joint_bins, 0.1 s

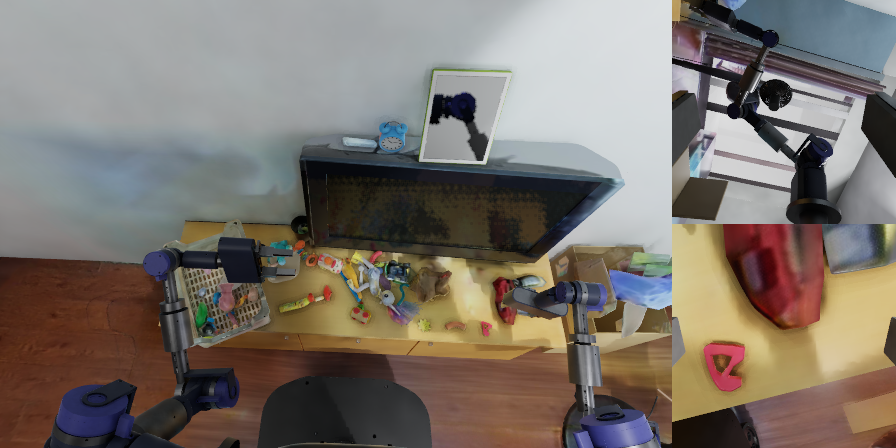R joints 100 -60 -73 -86 26 96 15, 455 -562 115, 13 -3 -99, -29 -96 -1, 90. L joints 60 97 -114 -96 -78 100 -46, 449 169 464, 0 -100 1, 26 1 97, 74. Camera 56 34 1436, 47 2 -88, 4 -100 0

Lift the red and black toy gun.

129 127 127 136 127 121 126 253 128 128 128 128 128 128 128 204
